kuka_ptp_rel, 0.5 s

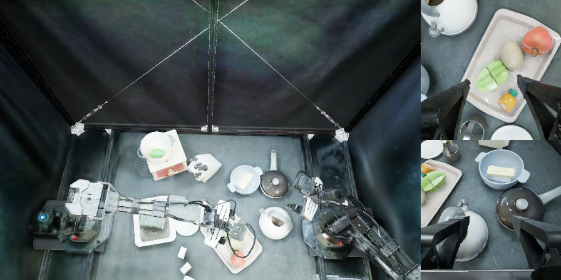R joints -58 -65 73 35 47 -47, 99 -299 137, 26 66 -70, 91 -42 -5, 59. L joints -2 20 -2 0 41 20, -16 -78 125, -2 -50 -86, -93 34 -17, 59. Camera -222 1 1247, 44 0 -90, 2 -100 2

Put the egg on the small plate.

R: PTP_REL {A1 -0.04, A2 -0.02, A3 0.13, A4 0.04, A5 0.05, A6 -0.26}
L: PTP_REL {A1 -0.10, A2 13.74, A3 -18.63, A4 -4.03, A5 18.40, A6 10.48}
